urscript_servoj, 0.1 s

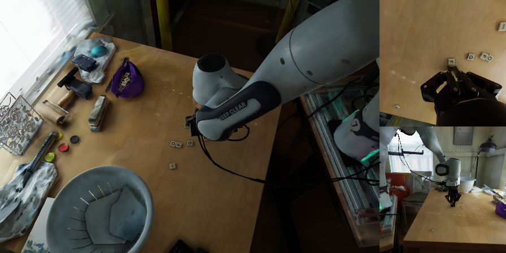R joints 31 35 -37 -131 48 153 44, 494 -107 14, 0 0 -100, 100 2 0, 17. Camera 586 342 821, -4 -50 -86, -100 10 0
servoj([0.5377, 0.6191, -0.6497, -2.2916, 0.8314, 2.6734, 0.7759])
rq_move(205)

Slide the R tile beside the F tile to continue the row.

servoj([0.5440, 0.6031, -0.6524, -2.3072, 0.8287, 2.6774, 0.7852])
rq_move(254)
